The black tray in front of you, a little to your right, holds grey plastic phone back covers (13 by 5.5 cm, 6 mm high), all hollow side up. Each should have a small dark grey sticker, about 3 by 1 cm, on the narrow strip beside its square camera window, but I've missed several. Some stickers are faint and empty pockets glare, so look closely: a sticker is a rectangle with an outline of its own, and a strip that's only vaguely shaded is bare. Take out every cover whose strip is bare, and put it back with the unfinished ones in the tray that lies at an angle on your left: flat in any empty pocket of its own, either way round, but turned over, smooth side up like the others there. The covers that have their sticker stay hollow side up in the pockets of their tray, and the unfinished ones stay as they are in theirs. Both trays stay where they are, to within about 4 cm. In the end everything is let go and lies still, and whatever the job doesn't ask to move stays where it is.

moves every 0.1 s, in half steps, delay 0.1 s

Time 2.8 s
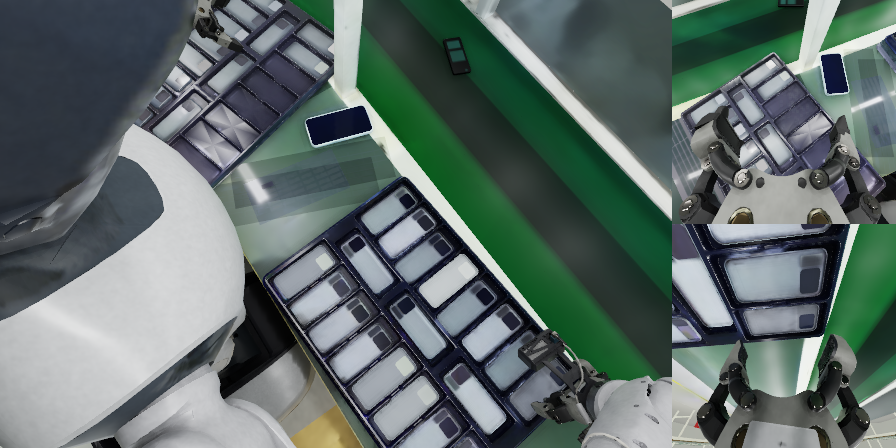C573 R603701236500600507583495556105e543594203 L452676413580557520523502403121e371660336

R501512498494492501500e508492536
R501512498494492498500e506488538
R503510495491492499500
R500510500493492500500
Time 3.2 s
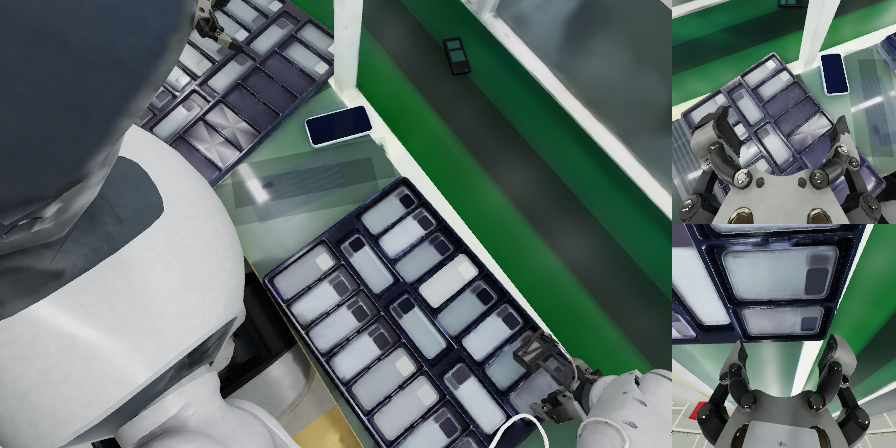C573 R603704236500600504579498561105e544594208 L452676413580557520523502403121e371660336

R500508500496496499500
hold
Re501494510
Re501494510
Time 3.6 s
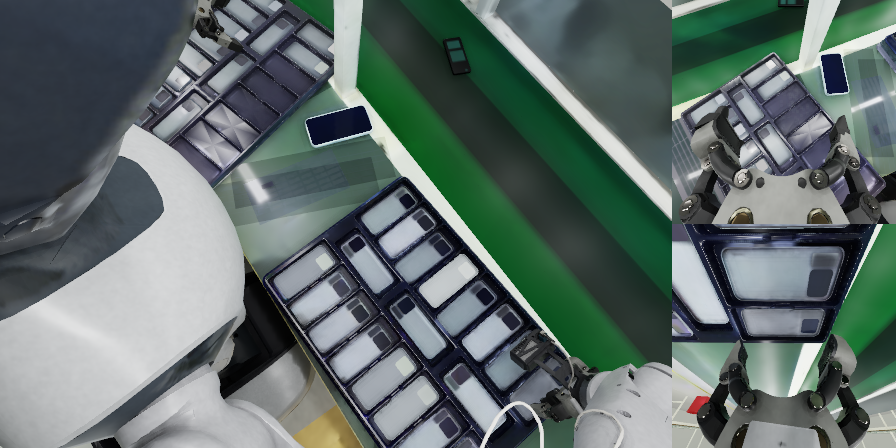C573 R603705236500600501578499562105e544594210 L452676413580557520523502403121e371660336

hold
hold
hold
hold
R499516497
